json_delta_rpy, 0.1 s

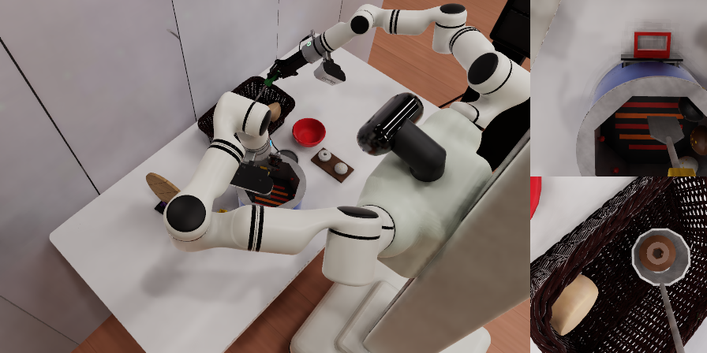R 556 -202 189, 57 40 -72, 35 67 65, 18. L 308 105 290, 13 -29 -95, 90 43 -1, 19. Camera -96 540 1202, 36 -39 -85, -74 -68 0

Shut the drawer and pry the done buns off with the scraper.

{"right": {"position": {"x": -3.2, "y": -2.3, "z": -3.7}, "rotation": {"roll": -0.3, "pitch": -3.6, "yaw": 1.4}, "grip": 0.00}, "left": {"grip": 0.00}}
